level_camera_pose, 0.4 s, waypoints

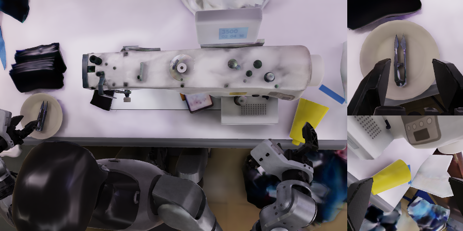R 165 652 -50, 15 73 66, 53 -63 57, 82. L -552 763 -17, 18 84 52, 96 -5 -26, 47. Camera 863, -15 99 0, 99 15 0
R541663237515573566553437557082 L362691246518584552596495474047

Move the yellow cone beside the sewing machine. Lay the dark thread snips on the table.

R550675234532576556499441581082 L357696240512592538597498475046
